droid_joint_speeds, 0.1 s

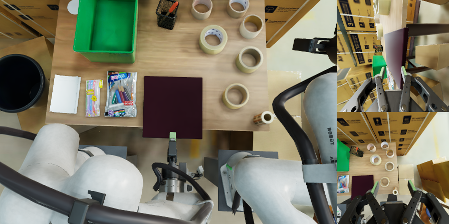R joints -3 -63 -8 -160 -4 126 -4, 349 -368 393, 48 0 -88, -2 -100 -1, 85. L joints -102 25 -6 -149 71 105 -83, 115 -20 46, 94 0 -34, -34 -2 -94, 53. Camera 70 -4 957, 16 1 -99, 4 -100 0

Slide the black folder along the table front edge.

[0.00, 0.00, 0.00, 0.00, 0.00, 0.00, 0.00, 0.00, 0.12, 0.00, 0.16, -0.04, 0.29, 0.10, -0.02, 0.38]
